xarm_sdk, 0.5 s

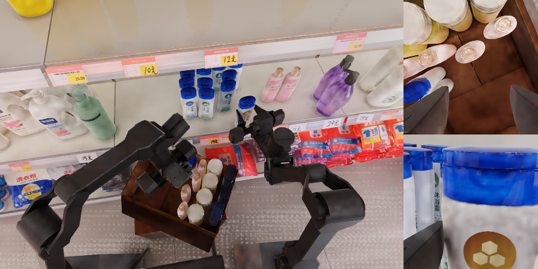R 470 -236 124, 94 34 -5, 34 -94 5, 52. L 274 10 73, -12 -18 -98, -64 77 -6, 38. Camera 56 -58 781, 45 -3 -89, -6 -100 1
right.set_servo_cartesian([470.4, -236.4, 123.7, 135.6, -86.0, 64.2])
right.set_gripper_position(514)
left.set_servo_cartesian([274.4, 9.9, 72.9, -176.6, -11.9, -140.7])
left.set_gripper_position(376)

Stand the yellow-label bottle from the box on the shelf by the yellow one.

right.set_servo_cartesian([559.3, -261.5, 117.7, 196.0, -88.4, -0.7])
right.set_gripper_position(394)
left.set_servo_cartesian([273.0, -14.9, -13.6, -179.0, -2.9, -191.5])
left.set_gripper_position(379)
